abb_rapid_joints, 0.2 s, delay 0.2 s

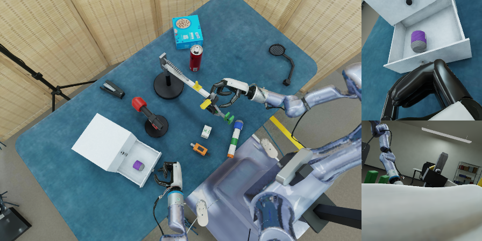R joints 22 -101 27 -83 -106 53 45, 379 -37 201, -14 97 21, 96 8 27, 41, tips -25 91 117, -43 122 140, -31 76 72, -48 78 65, -63 79 55. L joints -4 -79 -28 -95 129 17 90, 339 310 37, 57 57 -59, 29 -82 -50, 21, tips 9 96 111, 30 113 138, 29 79 84, 44 75 72, 59 76 62. Camera 242 261 920, 22 -19 -96, -65 -76 0
T_ROB_R: MoveAbsJ [22.1,-100.7,27.1,-82.7,-105.9,52.5,44.8], vmax, fine, tool0;
T_ROB_R: g_MoveTo 40.7;
T_ROB_R: Set_thumb [-24.6,91.5,117.0];
T_ROB_R: Set_index [-42.8,121.9,139.9];
T_ROB_R: Set_middle [-30.5,76.3,72.2];
T_ROB_R: Set_ring [-47.6,78.1,65.2];
T_ROB_R: Set_little [-62.7,79.3,54.7];
T_ROB_L: MoveAbsJ [-4.2,-79.0,-28.3,-94.8,128.5,16.5,90.4], vmax, fine, tool0;
T_ROB_L: g_MoveTo 21.2;
T_ROB_L: Set_thumb [8.8,95.5,111.3];
T_ROB_L: Set_index [30.3,113.0,138.0];
T_ROB_L: Set_middle [28.5,79.2,83.8];
T_ROB_L: Set_ring [43.7,74.6,72.3];
T_ROB_L: Set_little [58.9,76.4,61.9];

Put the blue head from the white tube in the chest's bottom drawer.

T_ROB_R: MoveAbsJ [28.1,-101.1,23.0,-62.0,-124.6,71.0,45.8], vmax, fine, tool0;
T_ROB_R: g_MoveTo 54.9;
T_ROB_R: Set_thumb [-25.2,90.5,118.4];
T_ROB_R: Set_index [-42.9,124.8,140.4];
T_ROB_L: g_MoveTo 27.8;
T_ROB_L: Set_thumb [8.5,95.8,110.6];
T_ROB_L: Set_index [30.3,112.9,137.9];
T_ROB_L: Set_middle [28.5,79.2,83.7];
